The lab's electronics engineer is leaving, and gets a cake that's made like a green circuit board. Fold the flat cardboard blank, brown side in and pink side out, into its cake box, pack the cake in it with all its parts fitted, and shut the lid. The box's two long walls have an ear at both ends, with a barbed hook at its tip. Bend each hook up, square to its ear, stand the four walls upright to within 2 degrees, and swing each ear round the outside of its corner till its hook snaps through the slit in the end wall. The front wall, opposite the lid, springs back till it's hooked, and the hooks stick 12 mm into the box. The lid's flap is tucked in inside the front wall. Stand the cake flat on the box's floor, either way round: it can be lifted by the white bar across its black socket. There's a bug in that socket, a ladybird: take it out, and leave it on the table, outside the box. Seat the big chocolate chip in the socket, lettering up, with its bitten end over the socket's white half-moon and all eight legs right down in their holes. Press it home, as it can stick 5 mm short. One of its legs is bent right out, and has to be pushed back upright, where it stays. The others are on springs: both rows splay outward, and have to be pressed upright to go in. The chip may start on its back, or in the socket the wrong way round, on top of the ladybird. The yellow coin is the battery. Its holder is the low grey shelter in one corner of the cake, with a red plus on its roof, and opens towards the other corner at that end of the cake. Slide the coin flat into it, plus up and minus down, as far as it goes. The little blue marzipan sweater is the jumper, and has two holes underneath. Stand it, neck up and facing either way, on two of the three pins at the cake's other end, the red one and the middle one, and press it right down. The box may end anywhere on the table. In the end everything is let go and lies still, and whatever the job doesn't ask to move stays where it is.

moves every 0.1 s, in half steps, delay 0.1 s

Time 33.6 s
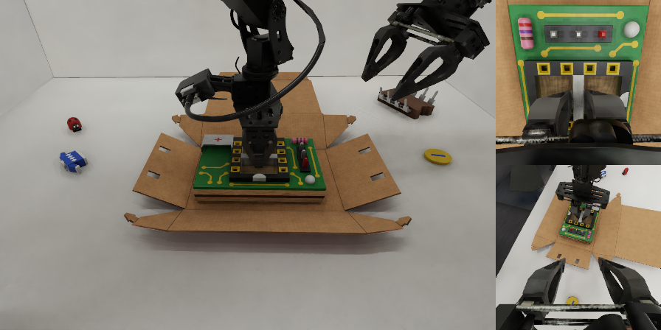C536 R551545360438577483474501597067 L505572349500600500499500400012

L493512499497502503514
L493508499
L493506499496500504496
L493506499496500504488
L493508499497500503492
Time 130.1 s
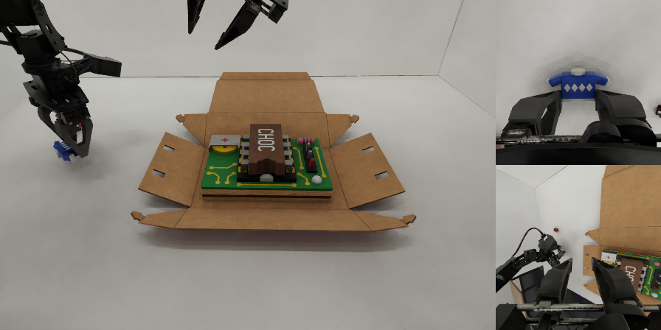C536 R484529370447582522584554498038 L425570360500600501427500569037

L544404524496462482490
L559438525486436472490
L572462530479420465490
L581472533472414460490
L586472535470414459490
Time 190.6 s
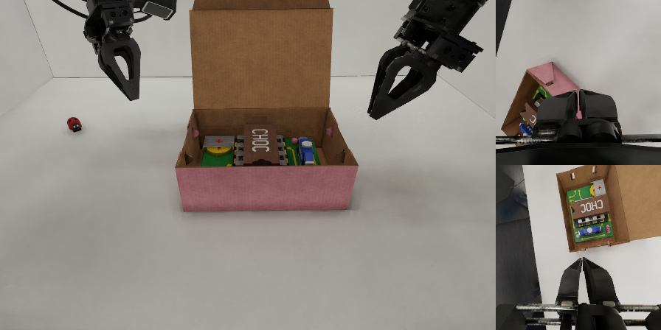C536 R540545339459591494522516596000 L456547357526589462447546571000

R422474510467576459500 L508500506
R424474511476580456500 L506500506
R422470513487584456500 L506500506
R419470513497586458500 L506500506
R422468513509586463500 L504500504
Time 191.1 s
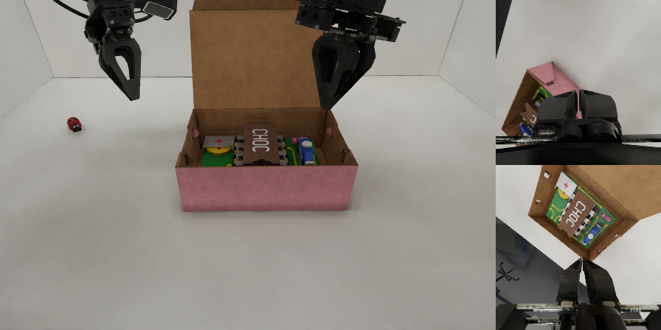C536 R522541339486598488587518547000 L456547357526589462448546572000

R424468514516584467500 L506500506
R441472514518564479500 L504500507
R455476511518546487500 L506500506
R472480511513522496500 L506500506
R483482511508508500500 L504500504
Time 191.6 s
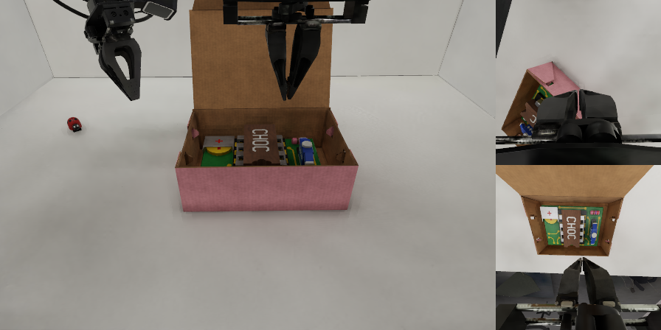C536 R512538339500600497600500502000 L456547357526589462448546572000

R493490507 L504500504
R494494503504500501500 L506500506
R494494503 L504500504
R494494503 L504500504
R496492504 L503500506
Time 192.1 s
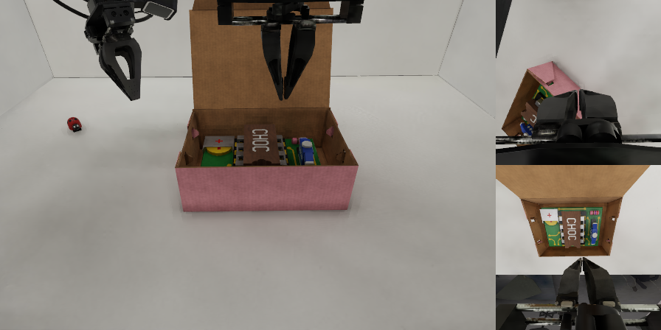C536 R511539339501600497600499500000 L457547357527589462448546572000

R496492504 L504500504
R494490503 L506500506
R494490503 L503500506
R494492503 L503500506
R494490503 L504500504
R494490503 L503500506
R494490503 L503500506
R494490503 L503500506
R494490503 L503500506
R496490504 L504500504
R494490503 L503500506
R499490504 L504500504
R497492503 L504500504
R492472517508486506514 L503498506
R487452533516474507506 L503500506
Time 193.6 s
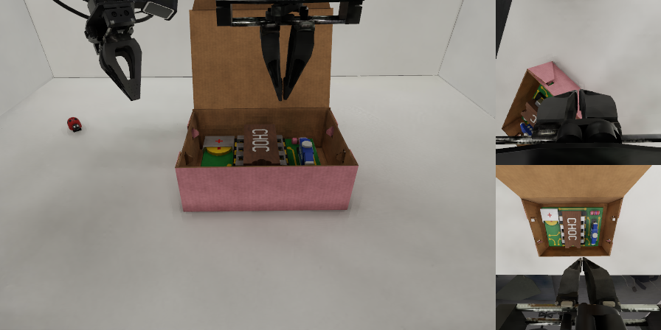C536 R511538339501600497600499502001 L457547357527589462448546572000

R484440555520448506505 L503500506
R486438568521430501500 L503500506
R486430579524416496505 L501500504
R487426586525412492505 L503500503
R486424591525410489508 L503500503
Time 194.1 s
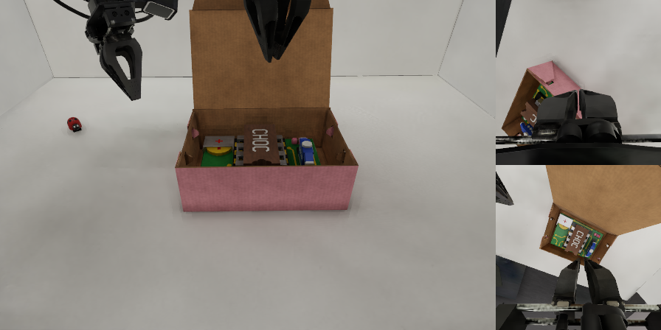C536 R508526351499599512582494557009 L457547357527589462448546572000

R486422591525410486506 L501500504
R487420589527410482508 L503500503
R487418589528412480506
R487422592527418479508
R490426595527422476506
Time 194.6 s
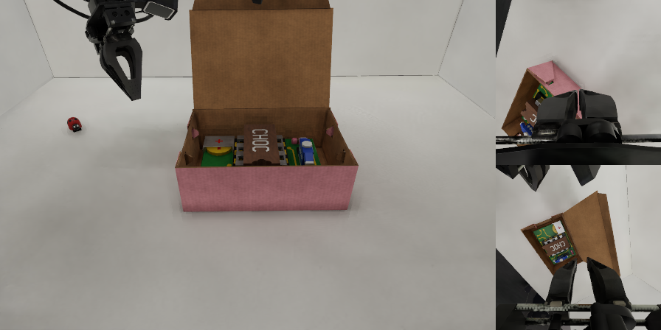C536 R504512369499596529520471594021 L457547357527589462448546572000

R494438616528454486500
R500450636530484496500
R504488637517500503500
R507522629503504503500
R508560588489504503500
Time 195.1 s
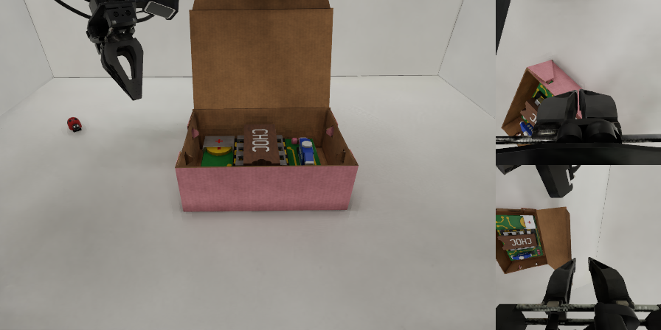C536 R502508394499591541498459591023 L457547357527589462448546572000

R506578551483504503500
R501570518484502504500
R501552504486500503500
R500520503494500503500
R503502503
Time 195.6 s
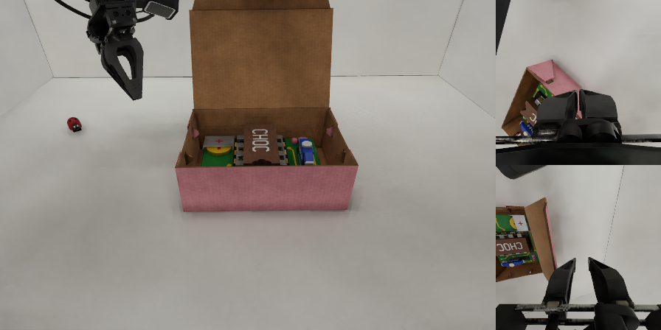C536 R502525399500596529498471596023 L457547357527589462448546572000

R503500503500502503500
R501510499497502500500
R504508499
R504502499
R504492501
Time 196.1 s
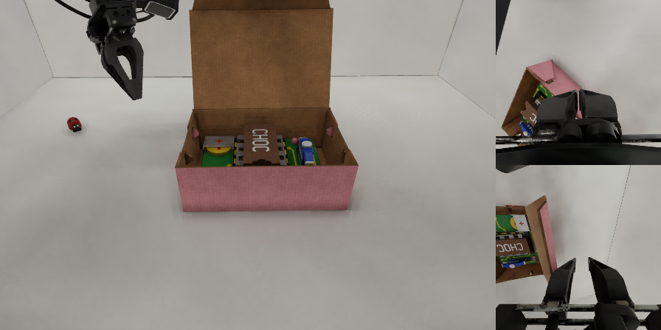C536 R502527399501596527498473596023 L457547357527589462448546572000

R503492503
R503490503
R504492504
R504488504
R503488503
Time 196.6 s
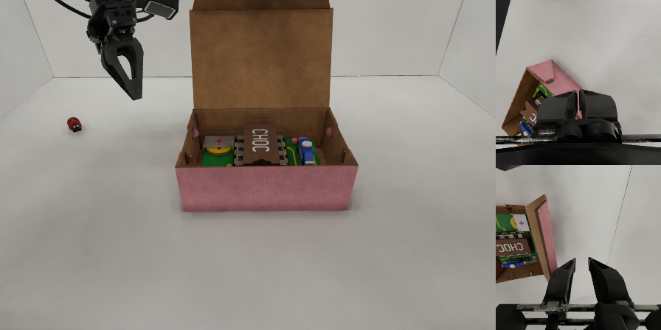C536 R502528399501596527498473596023 L457547357527589462448546572000

R503488503
R504488504
R504486504
R504488504
R503486503
R504486504
R501486501
R504486504
R506488503
R503488503
R503486503
R506486503
R504486504
R503476497503502506500 L496496501
R497464492507500507500 L492494500501498499500
R500468475506500506500 L494494500
R500470463506502506500 L494494500
R499468436506500503500 L497496500
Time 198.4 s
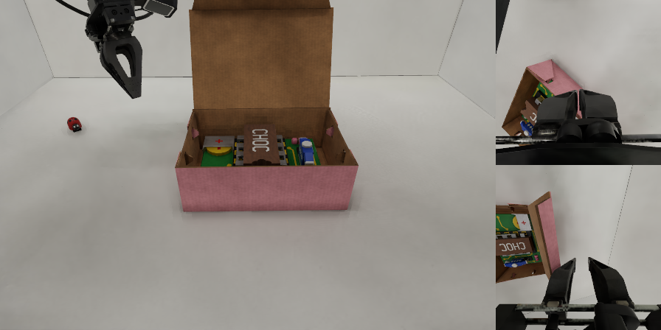C536 R503527396500596527499473596023 L457546358527589463448546572000

R493462411
R490464394500498503500 L506504508497500500500
R490474388496498504500 L513510518
R489488387493498504500 L520518540
R492500387492498503500 L525520557
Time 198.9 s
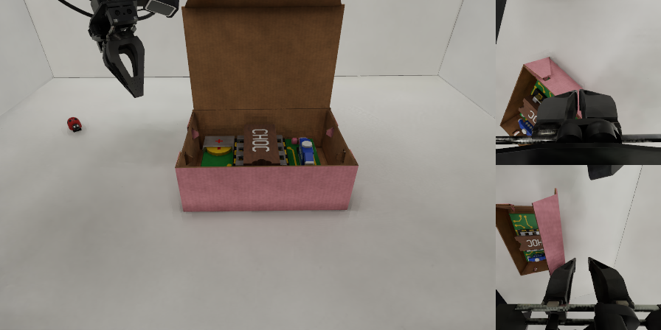C536 R504524376500597525500475597023 L458548361527589463448546572000

R492514390492498503500 L528522568
R490524391492498503500 L531522574
R490538397492498503500 L538520566
R492546401492498503500 L547520555
R492558409 L564518533
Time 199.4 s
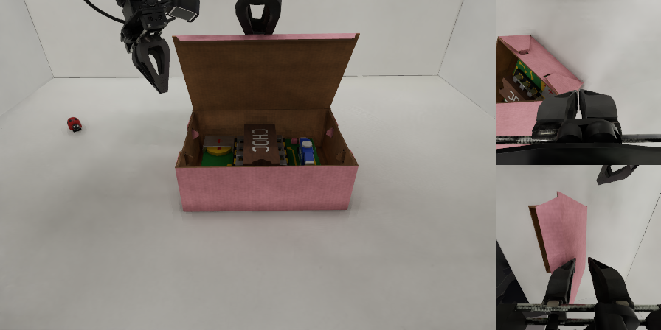C536 R504530356500598519500481598023 L464552375527589463448546572000

R494566418 L576514514501498499500
R496574431499498499500 L588514500
R496578439 L589512496
R496564453 L574526489
R496548467 L561540484499500501500
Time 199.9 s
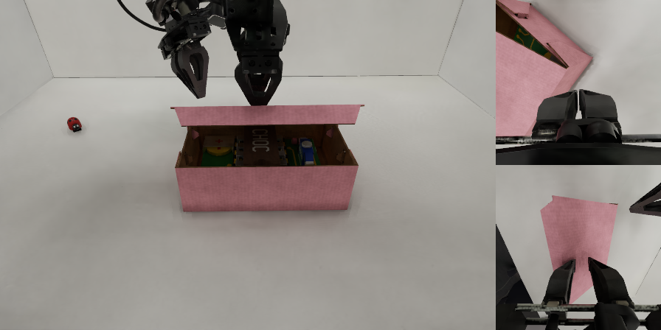C536 R504545342500598518500482598023 L481557377528589463448546572000

R496528479 L537540486
R497516486 L523536489
R497508489 L511518494
R497504489 L501510496
R497502489 L501502496
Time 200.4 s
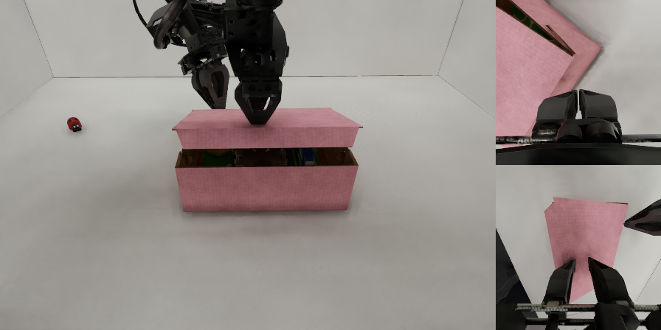C536 R504548341500598518500482598023 L487563375527589463448546572000

R497504489 L501502499
R496502490
R496504490
R497504489
R497504489
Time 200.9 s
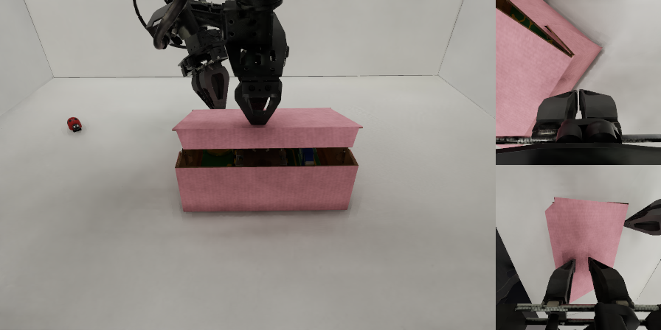C536 R504548341500598518500482598023 L487563375527589462448546572000

R497504492
R497504492
R499504490
R499504490
R497504492
R497504492
R497504492
R499504490
R497504492
R497504492
R497504492
R497504492
R497504492
R496504490
R497504492
R496504490
R497502492
R497504492
R497500483 L504494499501500499500
R497494475501496499500 L511488494503500497500
R497486466504496499507 L516486493
R497478463506498500507 L517492489
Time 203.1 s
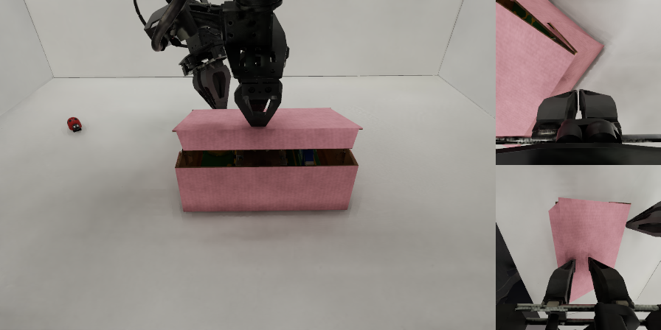C536 R504547339500598518499482598025 L488562375528589463448546572000

R496486462507498501507 L514496489
R499494462510498501500 L514500489
R497502463510498501505 L508498486
R497504466510498501500 L504498484
R499518482513498501500 L500498483
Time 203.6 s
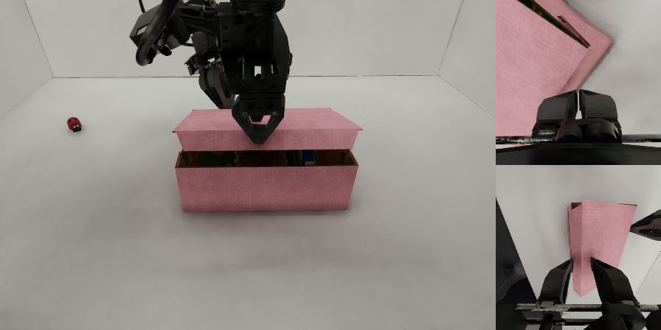C536 R504547330501597524499476597035 L491562373528589464448546572000

R501530496514498500500 L499500482
R503528514513498499495 L500500480
R504526524511500497495 L499500482
R500516528510500499494 L499500484
R496508530510500501500 L500500489
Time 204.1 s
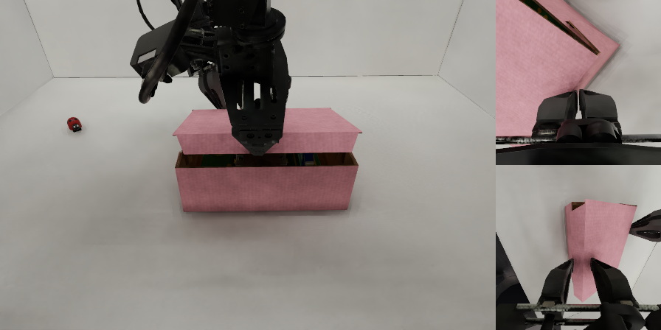C536 R503551332501595533499467595030 L491562371529589465448545572000

R497502528507500501495 L500502489
R499502527507502501500 L499502490
R500502525507502501500 L499502490
R499500527506502503500 L499504490
R503510517503502500500 L500502492
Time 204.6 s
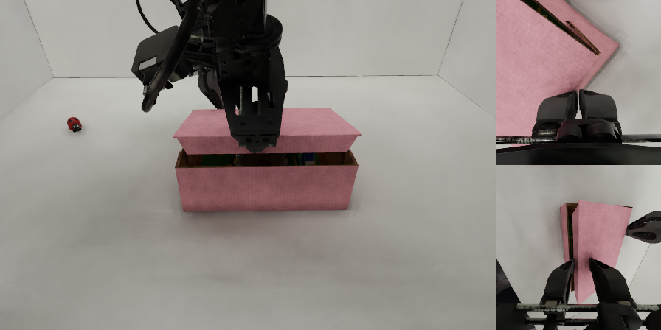C536 R503551334500593536498464593027 L491562371529589465448545572000

R507522507501500499500 L500504492
R507530504 L499504490
R507532501 L499504490
R508532500 L500504492
R508534500 L499506490
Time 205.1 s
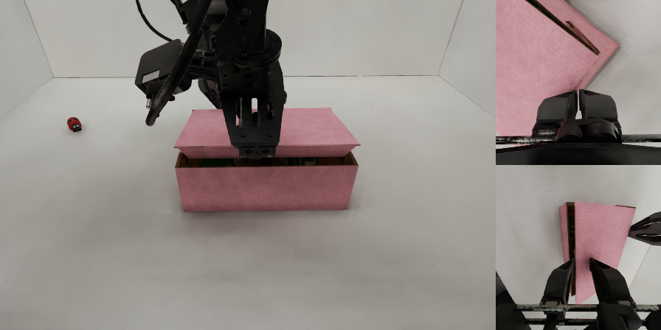C536 R503555334499593537498463593027 L491562371529589465448545572000

R503514500 L500506489
R497494500499500501500 L499506490496502501500
R497486494496500501507 L500506489
R497480489494502503507 L500508489
R500486477496502501517 L500508489
